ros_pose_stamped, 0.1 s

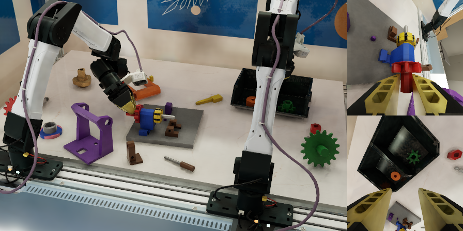R 468 -305 150, 22 1 -98, -76 -62 -18, 51. L 257 85 70, -45 -73 -51, -72 -5 70, 20. Camera -816 -344 756, 82 23 -52, 27 -96 0
right_pose: {position: {x: 0.4680, y: -0.3051, z: 0.1495}, orientation: {x: -0.895, y: 0.431, z: -0.097, w: 0.054}}
right_gripper: {position: 0.0509}
left_pose: {position: {x: 0.2566, y: 0.0846, z: 0.0697}, orientation: {x: 0.725, y: -0.482, z: 0.018, w: 0.493}}
left_gripper: {position: 0.0198}

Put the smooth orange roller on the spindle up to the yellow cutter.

right_pose: {position: {x: 0.4652, y: -0.2920, z: 0.1318}, orientation: {x: -0.879, y: 0.470, z: -0.051, w: 0.059}}
right_gripper: {position: 0.0501}
left_pose: {position: {x: 0.2566, y: 0.0846, z: 0.0697}, orientation: {x: 0.725, y: -0.481, z: 0.017, w: 0.493}}
left_gripper: {position: 0.0000}
